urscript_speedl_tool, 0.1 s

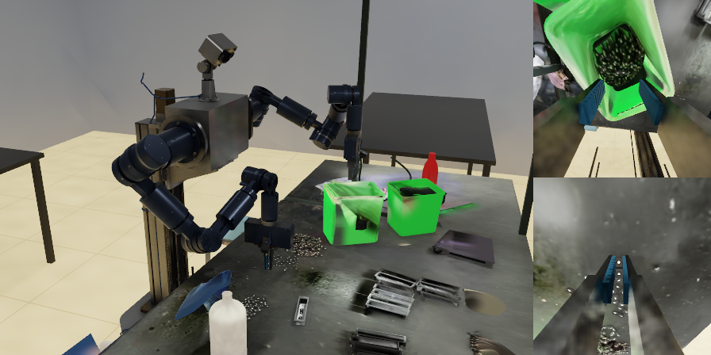R 7 881 1539, -1 100 0, -95 -1 32, 8. L 318 649 1812, 1 100 -1, -28 -1 -96, 41. Base. Camera 911, 0 34 94, 100 0 0

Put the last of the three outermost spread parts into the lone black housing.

speedl(in_tool([-0.043, 0.011, -0.074, -0.02, -0.09, 0.02]), a=5) # right
rq_move(249) # right
speedl(in_tool([0.000, 0.000, 0.000, 0.00, 0.00, 0.00]), a=5) # left
rq_move(144) # left
set_base([0.000, 0.000, 0.00])
